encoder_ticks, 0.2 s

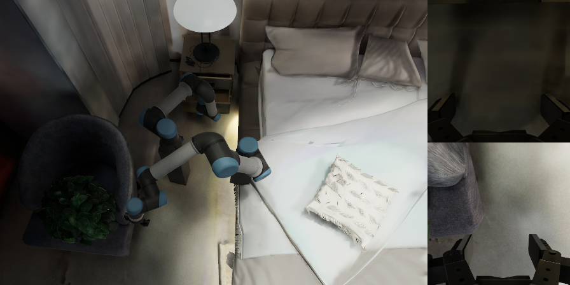R joints -52 -55 80 -125 -90 130, -563 248 666, -10 13 -99, -3 -99 -13, 55. L joints -202 8 72 -237 -62 -191, 772 206 279, 93 13 -34, -14 99 0, 85. Camera -804 -236 2303, 45 11 -89, 23 -97 0
1456,1425,2957,627,1026,3525,55,-254,2134,2868,-646,1345,-131,85

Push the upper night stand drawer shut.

1456,1425,2957,627,1026,3525,55,-235,2146,2807,-600,1328,-121,85
